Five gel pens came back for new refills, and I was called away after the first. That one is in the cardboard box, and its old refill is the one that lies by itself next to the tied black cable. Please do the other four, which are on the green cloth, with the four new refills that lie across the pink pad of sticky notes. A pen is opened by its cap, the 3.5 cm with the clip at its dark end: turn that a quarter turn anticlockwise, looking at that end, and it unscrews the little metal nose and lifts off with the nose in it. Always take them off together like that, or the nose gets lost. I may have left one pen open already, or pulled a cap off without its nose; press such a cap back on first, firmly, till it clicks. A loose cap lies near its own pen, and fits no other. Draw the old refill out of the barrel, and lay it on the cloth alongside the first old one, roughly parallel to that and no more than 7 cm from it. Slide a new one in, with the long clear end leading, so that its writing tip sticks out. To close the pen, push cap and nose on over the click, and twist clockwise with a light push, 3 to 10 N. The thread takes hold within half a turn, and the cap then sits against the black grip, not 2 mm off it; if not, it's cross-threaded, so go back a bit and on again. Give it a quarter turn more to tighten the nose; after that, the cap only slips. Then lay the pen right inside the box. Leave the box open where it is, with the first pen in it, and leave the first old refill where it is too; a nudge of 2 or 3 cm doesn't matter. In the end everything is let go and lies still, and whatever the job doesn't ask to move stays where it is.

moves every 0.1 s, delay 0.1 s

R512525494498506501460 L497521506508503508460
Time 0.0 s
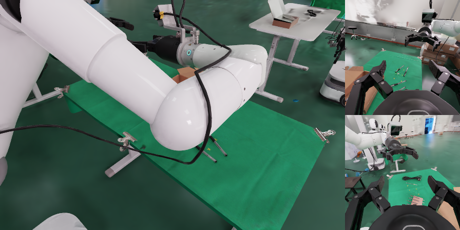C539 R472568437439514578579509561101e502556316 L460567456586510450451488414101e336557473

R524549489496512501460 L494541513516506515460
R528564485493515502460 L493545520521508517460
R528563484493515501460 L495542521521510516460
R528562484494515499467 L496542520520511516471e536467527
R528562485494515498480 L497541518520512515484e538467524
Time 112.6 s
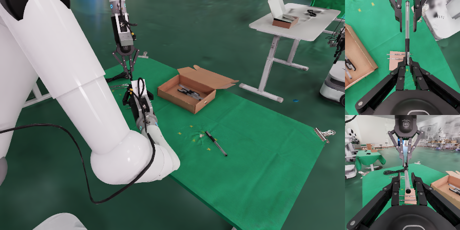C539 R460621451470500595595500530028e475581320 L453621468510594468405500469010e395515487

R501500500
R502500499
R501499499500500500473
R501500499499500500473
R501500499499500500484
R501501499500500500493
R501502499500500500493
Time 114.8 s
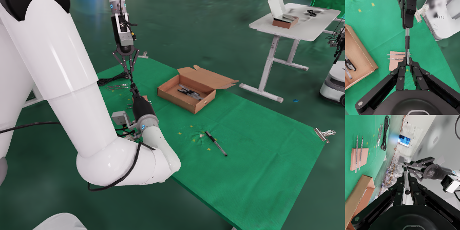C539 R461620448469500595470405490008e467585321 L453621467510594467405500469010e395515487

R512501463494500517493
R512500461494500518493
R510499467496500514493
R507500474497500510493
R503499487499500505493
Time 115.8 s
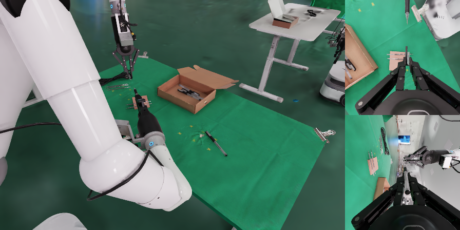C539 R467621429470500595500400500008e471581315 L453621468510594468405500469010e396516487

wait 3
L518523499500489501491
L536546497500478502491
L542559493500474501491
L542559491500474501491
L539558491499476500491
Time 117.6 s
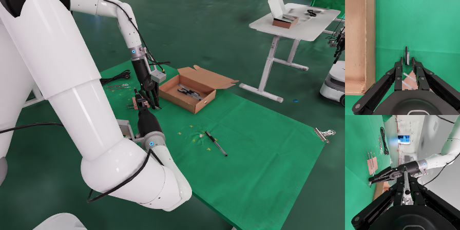C539 R466620429470500595500400500008e472580314 L480662467527594480439500421023e406540478

L500500496
L500500497
L496479498501502501500
L493458499502505502500
L483448509508514503500
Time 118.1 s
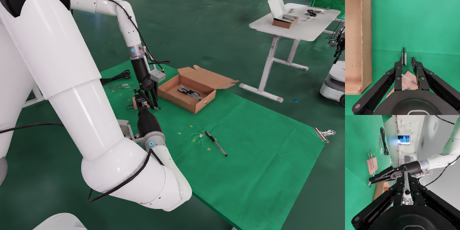C539 R467620429470500595500400500008e472580314 L478658464525594478438498422023e405537479

L471449514512521505500e495460510
L464450513513524506492e497461506
L466450513512523506492
R494500517 L467452512512523507494
R488499534 L468452511513522508500
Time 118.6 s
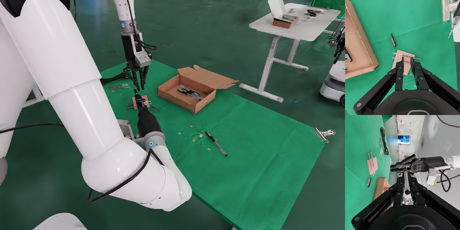C539 R467621430470500595499400500008e472580315 L462634466509599489413502450016e404518483

R482497543 L477464506510516506500
R482499543 L486475505506511503500
R486499535 L493488505503505501500
R490498525 L498495504
R495499512 L500498503e501492498
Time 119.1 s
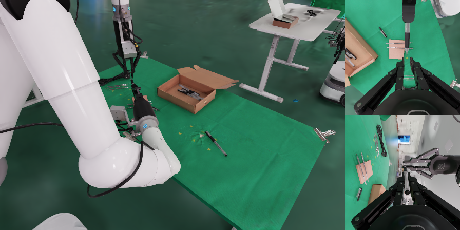C539 R460620450470500595499400500008e469584319 L453622468500600499405500470015e406506481

R497499504 L501498503e501493498
L502498502
hold
R498499501
R498499501
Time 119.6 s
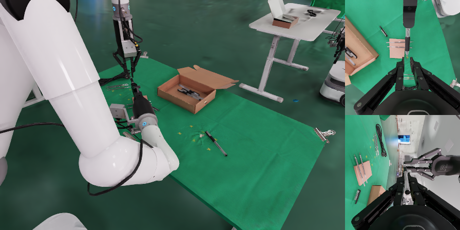C539 R460620451470500595499400500008e469584320 L453621469500600500405500470015e406504481

hold
hold
hold
hold
L502499499500502500500
L503498497500505500500
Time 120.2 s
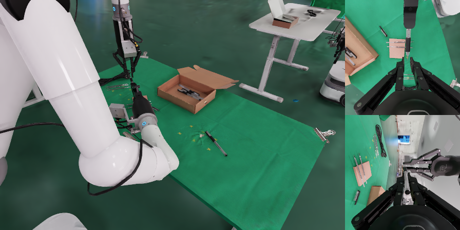C539 R460620451470500595500400500008e468584320 L453621469500600500404500471015e406504481

L503498497500503500500
L502499498
L501499500500500500485
L501499500500500500485
L501499500500500500493
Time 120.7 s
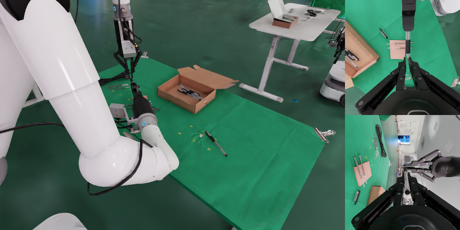C539 R460620451470500595500400500008e469584320 L454621468500600500403500474005e407504480

hold
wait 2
R503500487 L500500502
R506500475 L499500505
R510501460 L497500512e497495501
R513501451 L496500517e494495502
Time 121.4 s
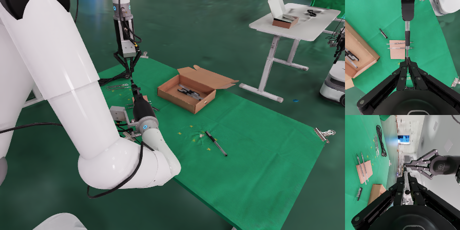C539 R461620445470500595500400499008e469583318 L454621468500600499403500475002e406504480

R511501457 L494500526
R509501467 L492500531
R505500483 L488501537
R504500494 L486502538
R503499499500499501493 L473516531499480502499
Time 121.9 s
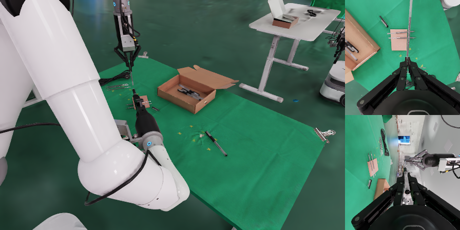C539 R465620429469500595500400500008e472580314 L451620484501600500403501475002e400505484

R504499500 L462530522498462502499
R504499501500498500493 L456537517498457503499
R503500500 L456537517498457502499
R503500500 L456537517499458502499
Re508497503 L454537517499457502499
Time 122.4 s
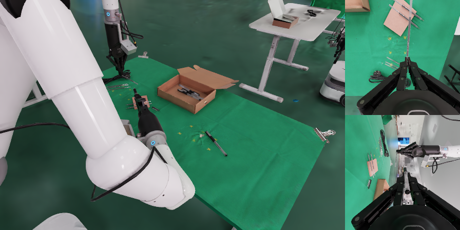C539 R466620429467500595501400500008e474580316 L436634493500600497440498420002e389511489

Re508497502 L455537517500457502499
R503501500 L455537517501457502499
R504500500 L456538515502459501499
L458539514502461501499
L470535508501477501499
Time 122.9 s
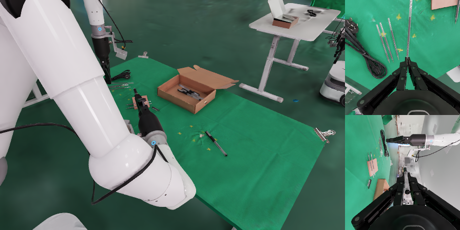C539 R466620429467500594501400500008e476579316 L417651502501600499515499401002e374519492

L483531502500492501499e492522499
L493522498
L494516497
L496508498
L498503499
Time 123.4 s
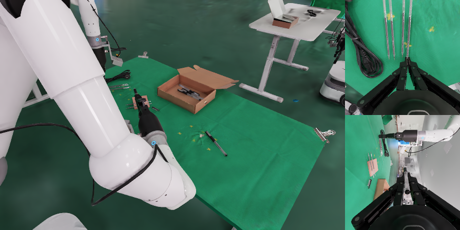C539 R466620429467500594501400500008e476579316 L411662503500600500529500404002e370526492

hold
L498501500
L498501500
L498502499
L499501499
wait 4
L499500500500500500514
L499500500500500500510
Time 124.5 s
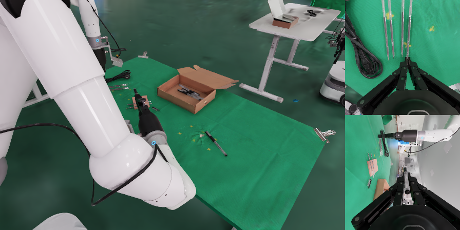C539 R466620429467500594501400500008e476579316 L411662503500600500528500404003e371526492

L500500500500500500507
hold
hold
hold
L505486496
L510471492
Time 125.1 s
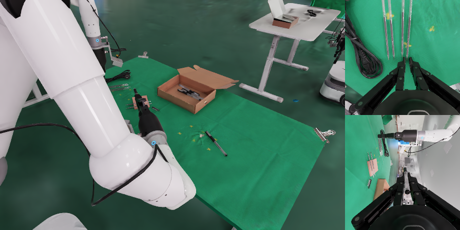C539 R466620429467500594501400500008e476579316 L411662502499600499529500404011e372526491

L527476483499501500500
L540489474
L548498465498502500506
L546499465499503501506
L545500465500503500500
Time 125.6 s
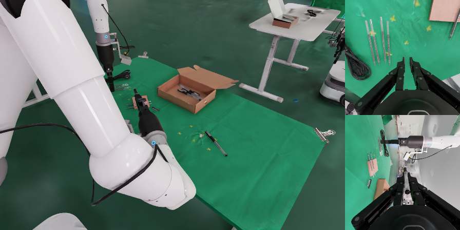C539 R466620429467500594501400500008e476579316 L425655492499600498529499404014e382523490

L545500463500504500500e540509487
L544500465501504499500e538510486
L542501465501503499500
L530501473501503499500
L522500481
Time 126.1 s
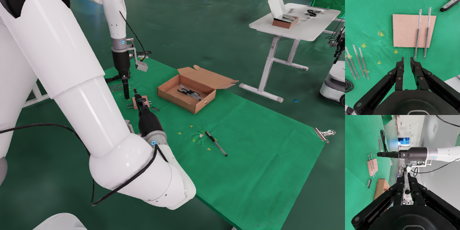C539 R466620429467500594501400500008e476579316 L446655476500600500527500404017e400525484

L510501491
L503501496
hold
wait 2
L499505500
L498511499
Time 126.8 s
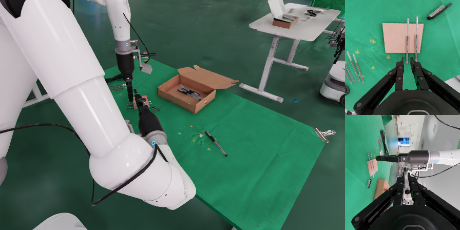C539 R466620429467500594501400500008e476579316 L450655472500600500525500403017e405526482

L498514499
L498515499
L499512499
L499509498
Re504499503 L500504499500501500483e498509499
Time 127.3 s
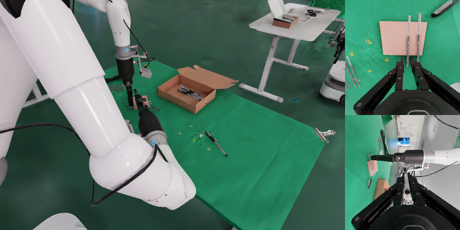C539 R466620429467500594501400500008e476579316 L449661472500600500526500403017e405530481

Re504499503 L500502500500501500483e498508499
L499501500500500500492
L498501501
L498501501
L498501500
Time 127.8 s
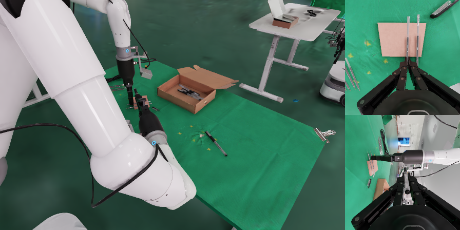C539 R466620429467500594501400500008e477579315 L450661472501600500525500403002e404531481

R499500502 L498481501500505501499
R498500503 L499460501500511501499
R498500504 L505452504500525499499
R497501503 L507457506500538499499
R498501502 L504462505500540500499e499482502
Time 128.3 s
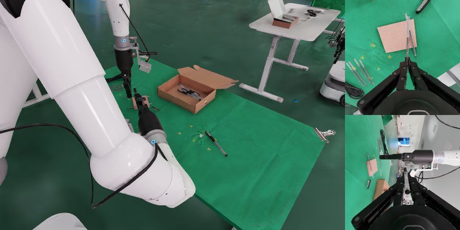C539 R466620430467500594500400500008e476579315 L449649472499600500495500400002e404523483

R498501501 L505463504499540500499e499483501
L504465504499540499499
L504464504500540499499
L505464503500541499499
L505464503500541499499
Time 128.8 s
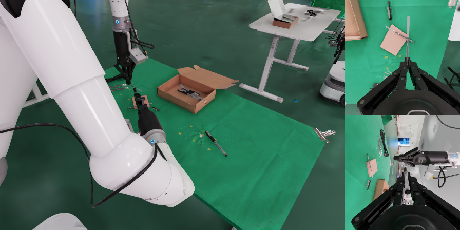C539 R466620431467500594500400500008e476579315 L449632474498600499426498432002e403514483

L507470496501531498499
L509477488501522498499e504477495
L507487486500513499499e506481494
L507493491500503499499
L504497495
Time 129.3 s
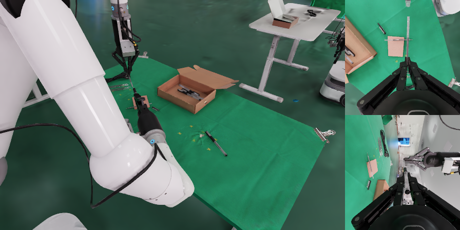C539 R465620431467500594501400500008e476579315 L451621471500600500405500469002e404506482

L502499497
L502499499
L502499499
L502499499
hold
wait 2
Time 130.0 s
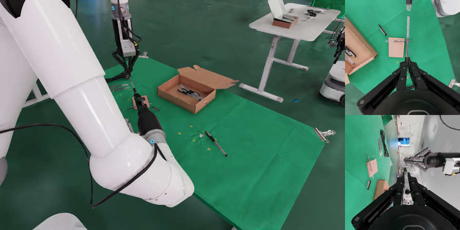C539 R465620431467500594501400500008e476579315 L452621470500600500405500469002e405505482

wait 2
R499499503
R498498507
R497498507
R498499506
R498500505493500523493
R498499504485500545493
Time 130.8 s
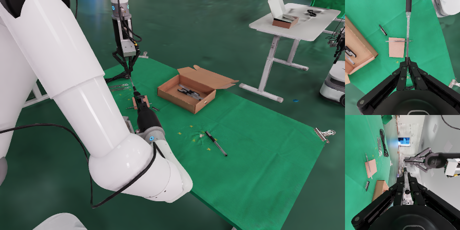C539 R465620434467500595508400503008e476579315 L452621470500600500405500469002e405505482

R498498504483500552493
R499499504484500551493
R500500502491499528493
R500499501498499506493
hold
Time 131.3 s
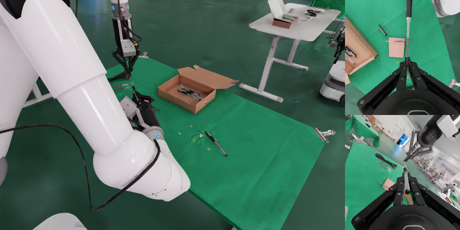C539 R464620436468499595571433523008e478579317 L452621470500600500405500469002e405505482

hold
hold
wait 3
R496500510505500485493
R493500520511500469493
R490499531514500461493
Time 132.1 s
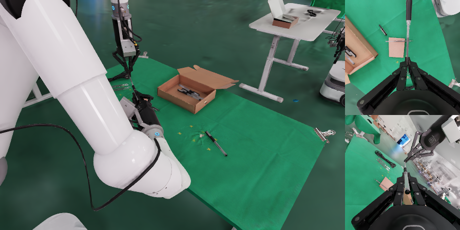C539 R464620438467499594558421519008e477579317 L452621470500600500405500469002e405505481

R488499537514500459493
R489499533512500466493 Le501492498
R492499525509500473493 Le501491497
R496499514505501485493 L500499500501500500517
R499498505502501496493 L500500500500500500517
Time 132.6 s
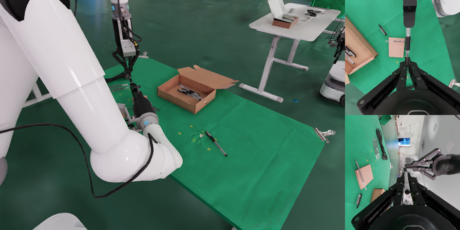C539 R459620452467500594502400501008e474583322 L452621470500600500405500469003e405503481

L499500500500501500513
hold
hold
hold
hold
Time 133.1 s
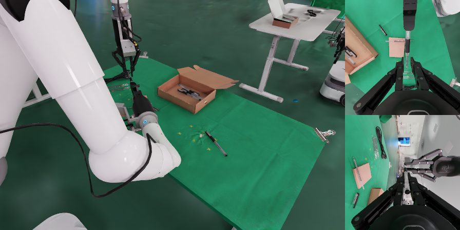C539 R459620452468500595500400500008e473583321 L452621470500600500405500470017e404502481

R503500490 L498493504
R506500479 L497486507
R515499460 L507496512496490497508
R521496446500502501493 L518508514492482493508
R523496441500503500493 L530531503488480491506
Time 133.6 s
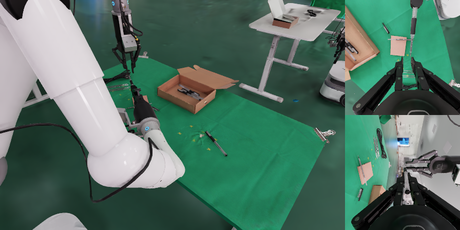C539 R462619441468499595500400499008e474581317 L454618473503600497407502462022e403503482

R521495442499504500493 L539546488486481490500
R517496457499503500493 L542555480486482490500
R511498470 L542555479486482491500
R506498487 L534555483487481493500
R503499496 L526554484488482495500
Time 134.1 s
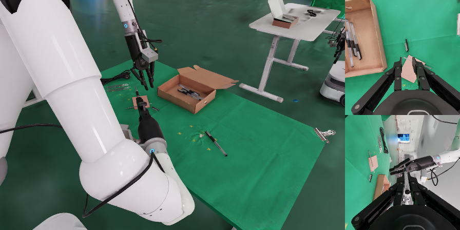C539 R470618419472500596501400500008e475576309 L477642469527594479429505430026e400525485

Re498498496 L511540488492487498500
L501528492495492500500
L499513497498497500500
L499505499
hold
